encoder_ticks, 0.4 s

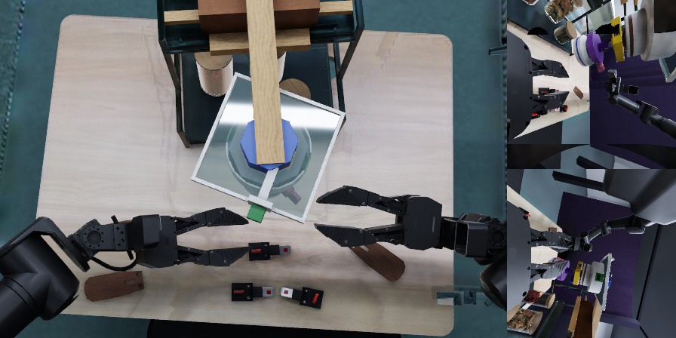R joints -24 -48 77 -73 -44 -63 45, 298 -47 245, 1 100 7, 98 -3 22, 33. L joints 7 57 -36 -101 19 -17 -38, 267 81 147, 16 -90 -40, -99 -14 -7, 37. Camera 167 53 1206, 20 1 -98, 6 -100 0
1776,1498,2929,1223,1551,1326,2565,33,2127,2696,1637,899,2269,1852,1614,37

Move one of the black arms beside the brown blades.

1751,1473,2928,1227,1663,1340,2557,32,2096,2661,1581,889,2180,1920,1590,36
